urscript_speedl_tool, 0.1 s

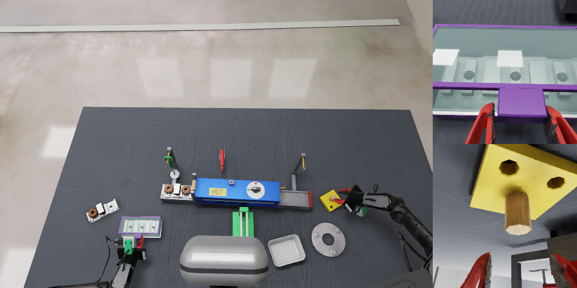R 485 1183 387, -44 82 37, -63 1 -77, 42. L -350 1201 215, 2 57 82, 100 1 -3, 30. Camera 1261, -2 88 48, 100 2 0

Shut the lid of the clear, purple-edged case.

speedl(in_tool([0.000, 0.000, 0.000, 0.00, 0.00, 0.00]), a=5) # right
rq_move(135) # right
speedl(in_tool([0.000, 0.000, 0.000, -0.02, -0.03, -0.01]), a=5) # left
rq_move(124) # left
